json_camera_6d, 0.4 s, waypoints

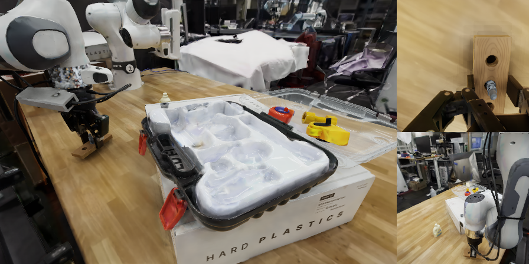R -300 30 570, 0 87 49, -95 -16 28, 40. Camera 330, 0 -87 -50
{"arm": {"position": [-0.300, 0.030, 0.570], "rotation": [-0.324, 0.468, -0.822, -0.946, -0.160, 0.281], "gripper": 0.040}}

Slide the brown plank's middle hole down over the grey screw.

{"arm": {"position": [-0.300, 0.031, 0.570], "rotation": [-0.323, 0.467, -0.823, -0.946, -0.159, 0.281], "gripper": 0.058}}
